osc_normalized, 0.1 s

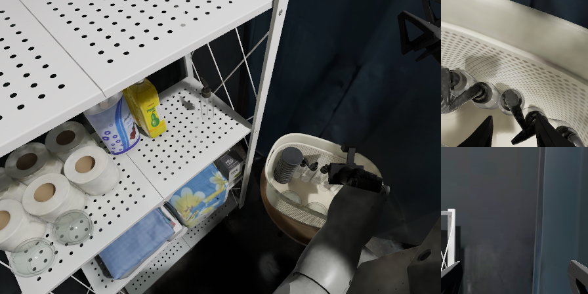R 457 -236 340, 92 2 38, 0 -100 4, 89. L 370 -165 -159, 48 -45 -75, -69 -73 0, 36. Camera 340 400 610, 40 -35 -85, -66 -76 1

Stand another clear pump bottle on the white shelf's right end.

[0.000, 0.000, 0.000, 0.000, 0.000, 0.000, -0.98, 0.021, -0.021, -0.030, -0.002, 0.001, -0.003, 0.27]
